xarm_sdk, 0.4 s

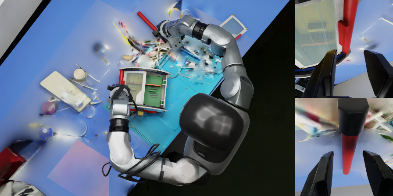R 365 -283 23, 47 -8 -88, 27 96 6, 35. L 345 8 110, 34 -37 -87, 88 46 15, 34. Camera 130 154 1206, 10 -15 -98, -84 -55 0
right.set_servo_cartesian([365.2, -283.1, 23.4, 176.2, 28.2, 162.7])
right.set_gripper_position(368)
left.set_servo_cartesian([344.8, 8.5, 110.1, 170.2, 28.6, 113.0])
left.set_gripper_position(353)

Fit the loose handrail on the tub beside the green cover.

right.set_servo_cartesian([379.1, -282.1, 29.3, 175.4, 30.5, 162.8])
right.set_gripper_position(371)
left.set_servo_cartesian([344.8, 8.6, 109.8, 170.1, 28.5, 112.9])
left.set_gripper_position(359)
